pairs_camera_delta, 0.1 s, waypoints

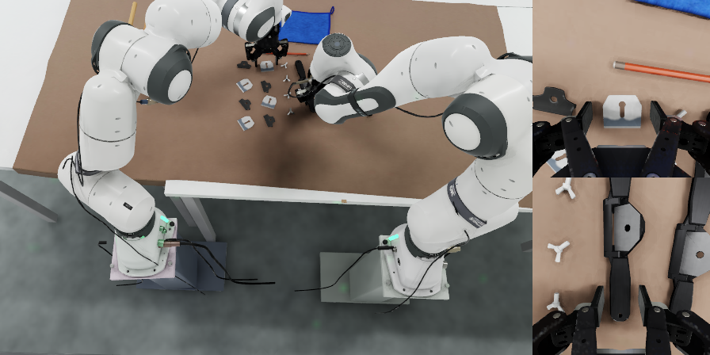R 152 -253 1279, -6 19 98, 97 -22 10, 40. L 0 -394 1350, -1 37 93, 99 -11 6, 68. Camera 1114, 1 -37 -93

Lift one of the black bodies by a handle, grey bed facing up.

R: position x=+0 y=+5 z=+10 rotation rx=-0.5 ry=+0.0 rz=-0.1 grip=+1 | L: position x=-1 y=+2 z=+8 rotation rx=-0.3 ry=+0.6 rz=-0.3 grip=-1
